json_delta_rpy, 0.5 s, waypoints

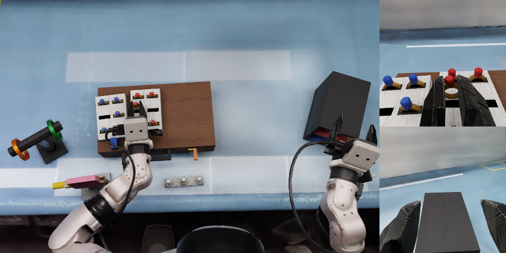R 302 -314 215, 93 -37 -9, -37 -93 1, 60. L 376 159 119, 97 10 -21, 10 -99 -3, 13. Camera 98 33 940, 27 0 -96, 0 -100 0

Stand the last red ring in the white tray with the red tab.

{"right": {"rotation": {"roll": -0.1, "pitch": 0.0, "yaw": -0.1}}, "left": {"position": {"x": -0.6, "y": 0.4, "z": -3.9}, "rotation": {"roll": 0.2, "pitch": 0.5, "yaw": 0.4}, "grip": 0.23}}
